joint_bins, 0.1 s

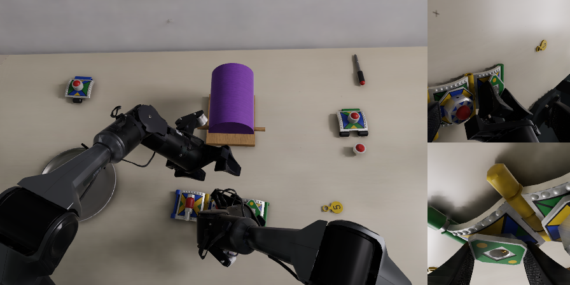R joints 59 118 -65 -33 60 -48, 219 -62 38, 35 -37 -86, 70 71 -2, 45. L joints -25 109 -71 -50 59 14, 286 13 137, -14 -64 -75, -13 -74 66, 98. Camera 10 -1 872, 43 3 -90, 1 -100 -3

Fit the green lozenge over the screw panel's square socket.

128 127 128 128 129 128 0 128 128 128 128 128 128 255
